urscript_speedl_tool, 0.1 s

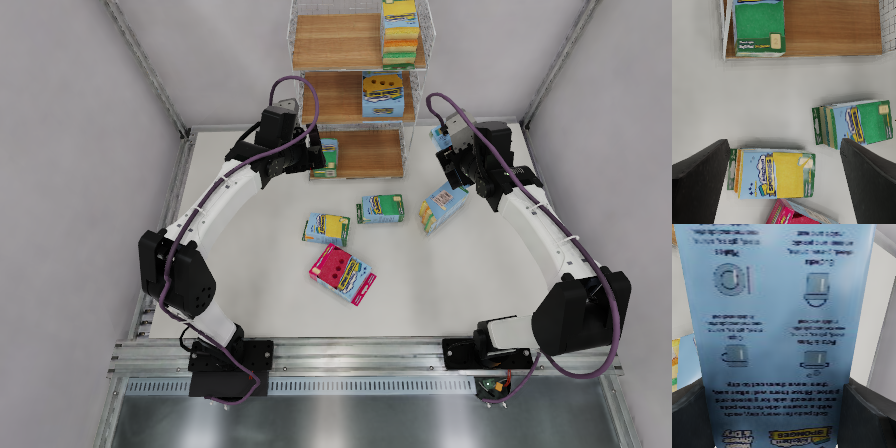R 280 706 554, -6 58 81, 87 -38 33, 68. L -98 704 577, 25 64 73, 95 -29 -8, 77. Camera 939, -3 87 49, 100 4 0

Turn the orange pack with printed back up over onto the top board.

speedl(in_tool([0.020, -0.084, -0.071, -0.23, 0.47, -0.30]), a=5) # right
rq_move(173) # right
speedl(in_tool([-0.058, 0.056, -0.089, -0.32, -0.55, -0.27]), a=5) # left
rq_move(25) # left
